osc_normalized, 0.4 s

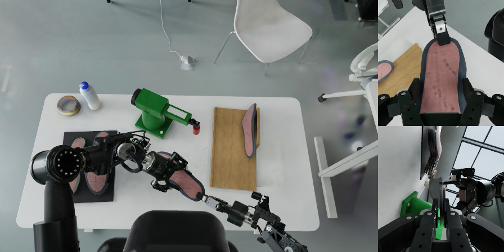R 239 -88 171, 42 89 -15, -20 25 95, 11. L 292 -26 173, -21 -70 -68, -73 57 -36, 68. Camera 67 -31 1179, 40 -1 -92, 2 -100 2

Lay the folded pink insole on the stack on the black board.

[-0.002, -0.005, 0.000, 0.008, -0.005, 0.001, 0.40, 0.015, 0.028, -0.004, 0.006, 0.006, 0.034, -0.19]
